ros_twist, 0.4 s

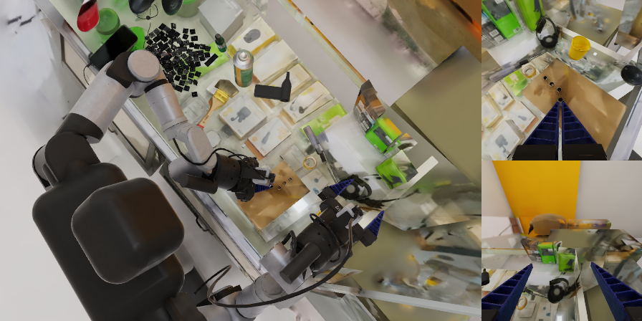R 538 -227 286, 96 13 -24, 13 -99 1, 103. L 380 -53 94, 55 -51 -66, -69 -72 -2, 7. Camera 213 -160 1379, 11 16 -98, 83 -56 0

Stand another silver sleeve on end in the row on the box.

right_twist: {linear: {x: 0.000, y: 0.000, z: 0.000}, angular: {x: 0.00, y: 0.00, z: 0.00}}
right_gripper: {position: 0.103}
left_twist: {linear: {x: 0.001, y: -0.016, z: -0.010}, angular: {x: -0.23, y: -0.22, z: 0.02}}
left_gripper: {position: 0.000}
